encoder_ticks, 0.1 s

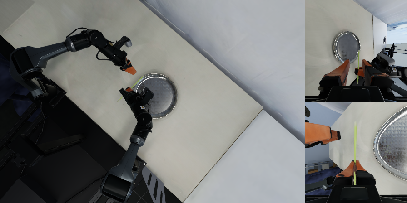R joints 12 88 -47 73 40 -31, 289 -49 167, 27 72 -64, 5 -67 -74, 4. L joints -23 111 -88 -52 60 11, 368 -3 214, 7 -75 -66, -16 -66 73, 36. Camera 269 -214 1057, 6 5 -100, 65 -76 0
2183,3051,1515,2876,2499,1691,4,1787,3310,1044,1457,2725,2174,36

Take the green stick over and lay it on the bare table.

2189,3045,1511,2885,2498,1683,0,1782,3321,1028,1438,2744,2186,36
